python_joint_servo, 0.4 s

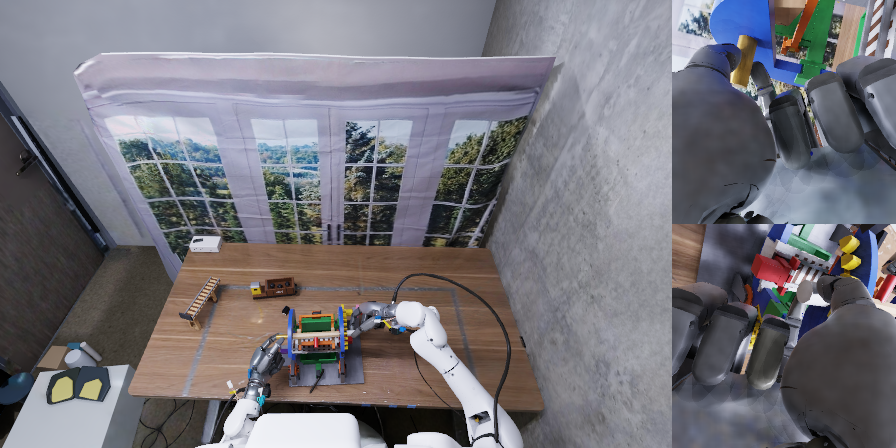R joints -43 -49 -14 -129 -5 -35 58, 440 -92 212, -45 47 -76, -87 -1 50, 14, tips -68 -150 223, -68 -173 226, -35 -148 128, -15 -150 123, 1 -156 117. L joints 95 8 1 -123 -37 0 -4, 424 142 210, 47 -77 44, 75 8 -66, 12, tips -53 160 216, -54 181 218, -27 155 120, -5 155 118, 13 161 109. Camera -129 -55 1312, 70 1 -71, 1 -100 -1
right.servo_j([-0.759, -0.861, -0.241, -2.246, -0.082, -0.608, 1.011])
right.gripper.move(0.014)
right.move_thumb(-0.068, -0.150, 0.223)
right.move_index(-0.068, -0.173, 0.226)
right.move_middle(-0.035, -0.148, 0.128)
right.move_ring(-0.015, -0.150, 0.123)
right.move_little(0.001, -0.156, 0.117)
left.servo_j([1.666, 0.141, 0.019, -2.138, -0.643, 0.005, -0.063])
left.gripper.move(0.012)
left.move_thumb(-0.053, 0.160, 0.216)
left.move_index(-0.054, 0.181, 0.218)
left.move_middle(-0.027, 0.155, 0.120)
left.move_ring(-0.005, 0.155, 0.118)
left.move_little(0.013, 0.161, 0.109)

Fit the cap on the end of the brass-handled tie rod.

right.servo_j([-0.746, -0.850, -0.263, -2.255, -0.092, -0.627, 1.009])
right.gripper.move(0.000)
right.move_index(-0.067, -0.173, 0.226)
left.servo_j([1.666, 0.139, 0.031, -2.140, -0.634, 0.002, -0.055])
left.gripper.move(0.000)
left.move_thumb(-0.053, 0.159, 0.217)
left.move_index(-0.053, 0.180, 0.218)
